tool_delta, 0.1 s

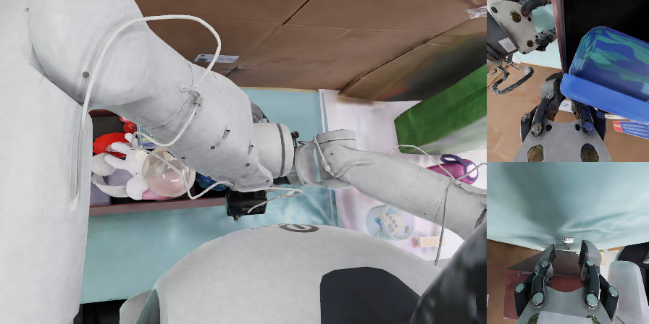R 345 940 146, -58 81 -8, 14 0 -99, 46. L 294 806 199, 21 94 27, -97 24 -10, 3. Camera 972, 37 91 18, 93 -37 0

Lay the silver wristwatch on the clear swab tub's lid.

R498501506500500500499 L500500500500500500497
